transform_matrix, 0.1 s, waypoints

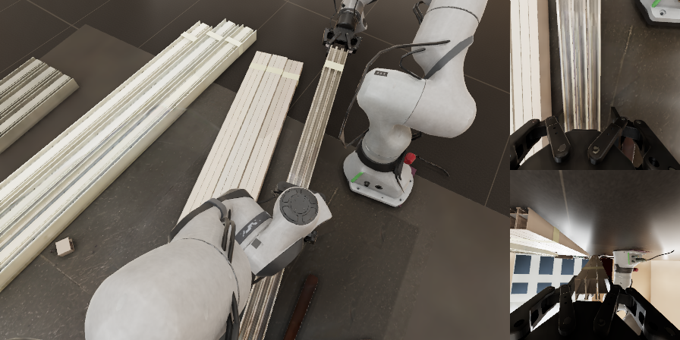R 293 -745 131, -27 94 -22, -96 -28 -5, 64. L 97 -105 63, 4 -14 -99, -96 -26 0, 88. Camera 39 135 886, 27 -38 -88, -82 -57 0
right matrix: 0.108 -0.958 -0.266 0.293 -0.200 -0.283 0.938 -0.745 -0.974 -0.048 -0.222 0.131; gripper: 0.064
left matrix: 0.260 -0.965 0.042 0.097 -0.955 -0.263 -0.139 -0.105 0.145 -0.004 -0.989 0.063; gripper: 0.088

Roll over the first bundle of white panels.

right matrix: 0.118 -0.964 -0.238 0.288 -0.430 -0.265 0.863 -0.752 -0.895 0.001 -0.446 0.117; gripper: 0.024
left matrix: 0.266 -0.963 0.038 0.097 -0.954 -0.268 -0.133 -0.104 0.138 -0.001 -0.990 0.061
